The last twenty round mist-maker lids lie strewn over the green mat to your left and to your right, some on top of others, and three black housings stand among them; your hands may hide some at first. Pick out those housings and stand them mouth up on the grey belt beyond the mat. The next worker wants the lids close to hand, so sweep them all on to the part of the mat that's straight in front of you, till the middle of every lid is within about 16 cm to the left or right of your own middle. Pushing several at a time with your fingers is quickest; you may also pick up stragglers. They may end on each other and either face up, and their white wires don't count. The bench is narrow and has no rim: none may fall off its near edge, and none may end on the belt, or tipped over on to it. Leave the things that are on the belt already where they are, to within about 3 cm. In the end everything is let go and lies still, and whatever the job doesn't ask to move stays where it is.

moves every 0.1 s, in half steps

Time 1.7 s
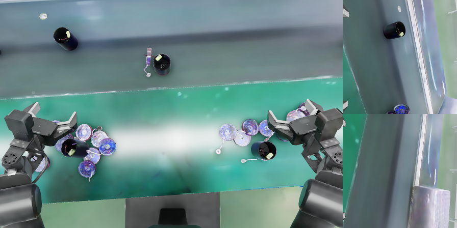C584 R581674278478556579596499528107e578669162 L416678278518558579597504475107e414666159

R513508481498498500487 L497506474498504500487
R528516465496498498487 L495512446496508500487
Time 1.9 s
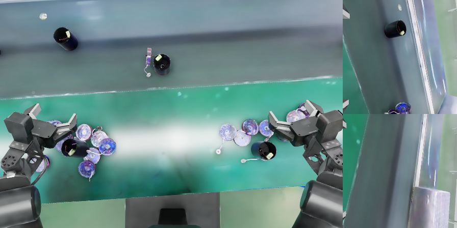C584 R582675276477557579596499529100e578668159 L416678275520559579596504472100e414664154

R555534433490498496490 L489524400490512500490
R570544413486496497500 L488532370488516501500
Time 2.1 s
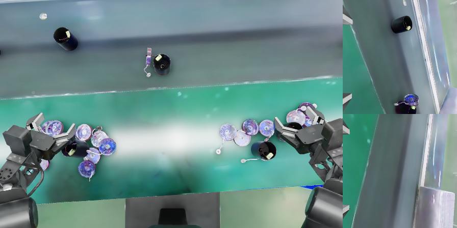C584 R587678269475559577595499531094e578664152 L415680264525560576594503467094e416658144

R581552402484498497500e516440407 L481538357486514501500
R579550402486498497500e516434413 L479540357484514501500e524374379
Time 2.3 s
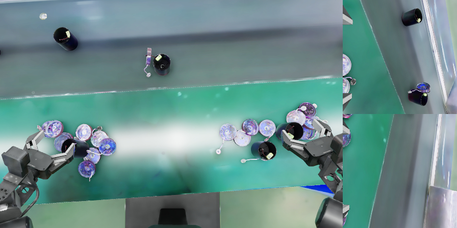C584 R595682260474563574595500533093e579659144 L414683251530563572592502461094e419648131

R564540423488498495500 L481532391488510503500e506388416
R543528446490498496500 L486526419488508503500
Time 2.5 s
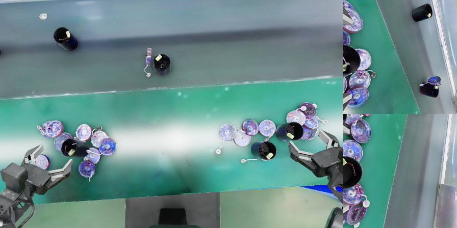C584 R601686253475566571594500533093e580654138 L413686241532566568590501457094e420638123

R521512475 L494514458494504500500
R510504492 L495506486
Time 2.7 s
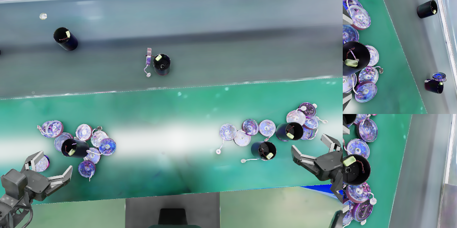C584 R602687251475567570594500534093e580653137 L412687237533567567590500456094e421634121

hold
hold
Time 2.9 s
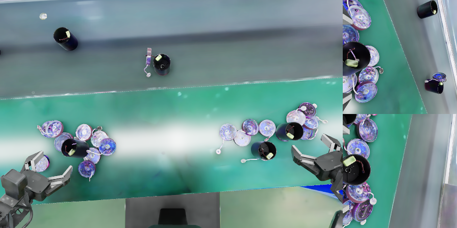C584 R602687251475567570594500534093e580653137 L412687237532567567590500456094e420635122

hold
R495516512 L500512508491500484500
R491534522 L503526516485500471500
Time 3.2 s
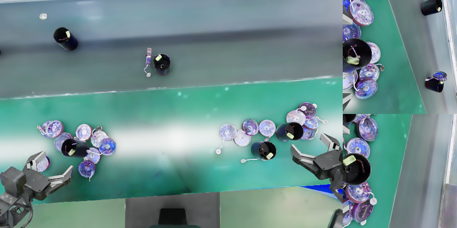C584 R602689252475567570594500534093e581654138 L413689238538567564590491456094e418637124

R484550535 L506546536484500467500
R482558541 L514564545484498465500e441550567
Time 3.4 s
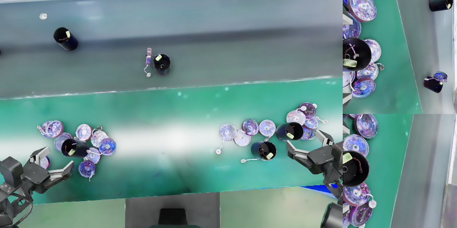C584 R601695255475567570594500533093e581655140 L414694241546566560588478458094e413642129

R484548537e521504519 L520562543491500478500e460538552
R487538529e525498513 L518554533
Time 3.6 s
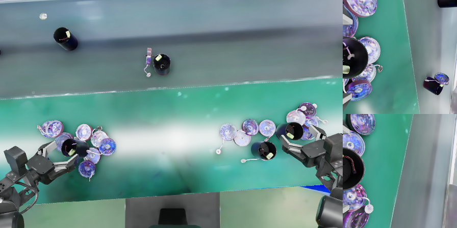C584 R600699259475567570594500533093e583656142 L415700245549565559587471459094e409645134

R493520512 L515528517
R494508504 L506508506
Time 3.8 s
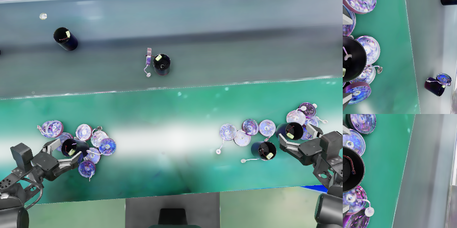C584 R599701260475567569594500534093e584656142 L416703246550564558586471459094e409647136

hold
hold
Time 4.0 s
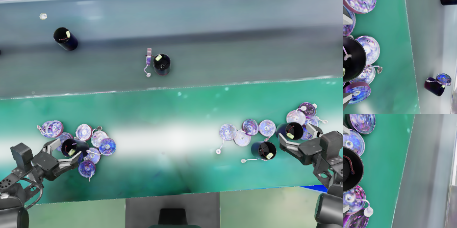C584 R599701260475567570594500534093e584656143 L417703246550564558586471459094e409647136

hold
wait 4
R500500500500500500460 L500500500500500500460
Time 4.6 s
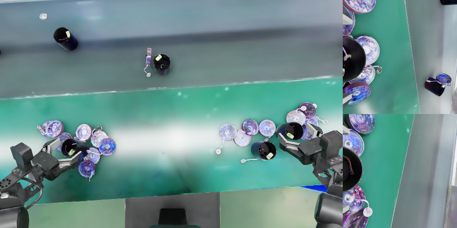C584 R599701260475567570594500534089e584656143 L417703247550564558586471458089e409647136

R500500500500500500460 L500500500500500500460
R500500500500500500460 L500500500500500500460
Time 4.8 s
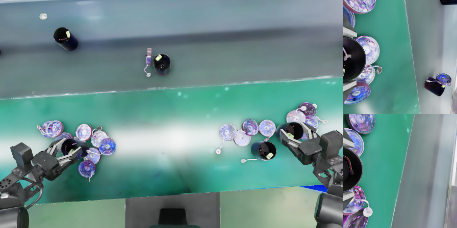C584 R599701260475567570594500534063e584656143 L416703247550564558586471458063e409647136

R500500500500500500460 L500500500500500500460
R500500500500500500460 L500500500500500500460
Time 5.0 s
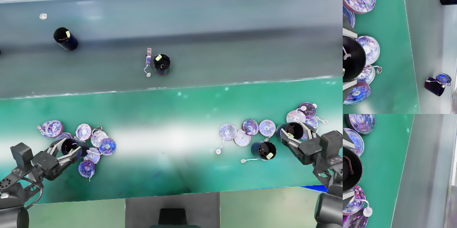C584 R599701260475567570594500534061e584656143 L416703247550564558586471458061e409647136

R500500500500500500460 L500500500500500500460
R500500500500500500460 L500500500500500500460
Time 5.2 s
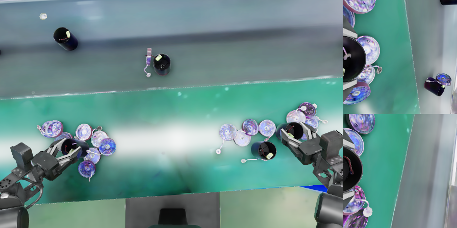C584 R599701260475567570594500534061e584656143 L416703247550564558586471458061e409647136

R500476504 L500472504
R500452508 L500446508
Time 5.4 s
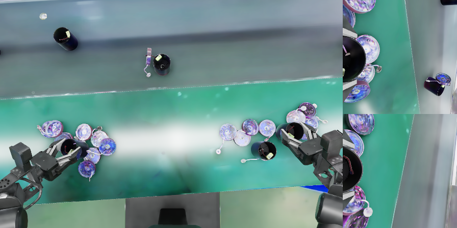C584 R599699260475568569594501533061e585656144 L417700247550565558586470459061e408647136

R500438546502502500490 L498430542504496506490
R500442578504506498490 L495432572506492510490
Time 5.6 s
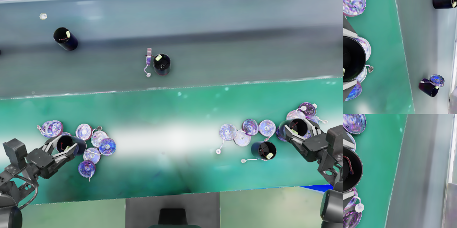C584 R599695263475568569595502532061e587657146 L416696249548566559587472461061e407647138

R496460618506508498490 L496454614513490515490
R491484639504508500490 L493480643515486519490
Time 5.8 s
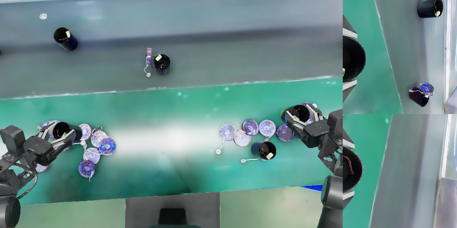C584 R599691277479568571596500528061e591662160 L414691264539566564592481465061e404654149

R489494651502508502490 L499494654515484517490
R491492651502508500490 L501494654515484517490
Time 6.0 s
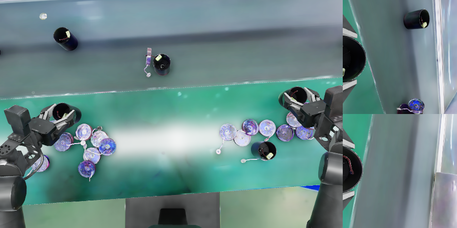C584 R598691292481568571597500525061e593665175 L413691279529565570595489471061e403661162

R491504651502508500490 L503504652513486517490
R491516647502508500490 L503512650513486515490
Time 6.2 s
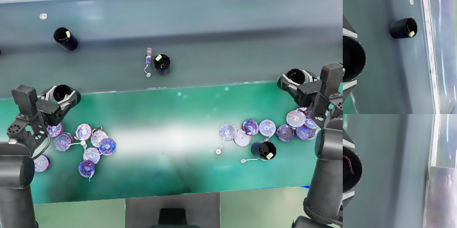C584 R598693307484568572598500522061e593666189 L412692294520564574597497476061e403665174

R492544621 L506542626508492508490
R491564597 L507566604
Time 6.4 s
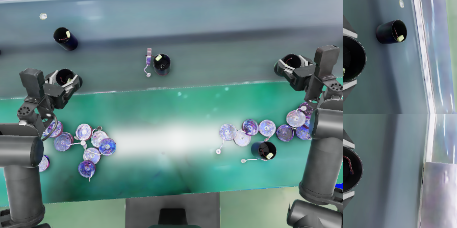C584 R597698319485567573598499521061e591666199 L413697307517562576598500478061e405666184

R495564552 L503568558
R497546522 L503550524
